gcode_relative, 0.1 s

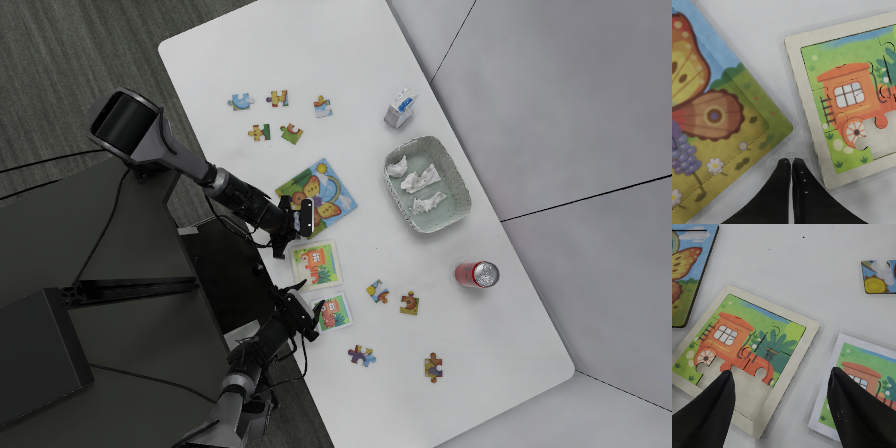R 207 -146 60, 69 29 -66, 30 -95 -10, 55. L 228 -4 31, 21 -29 -93, -48 -86 16, 0. Camera 275 -124 1032, 5 10 -99, 91 -40 1

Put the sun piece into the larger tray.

T1 G91 G1 X9.8 Y-5.0 Z-0.6 A-3.3 B1.7 C3.4 S55.4
T2 G91 G1 X0.1 Y13.9 Z0.3 A-1.6 B-3.1 C-0.8 S0.0
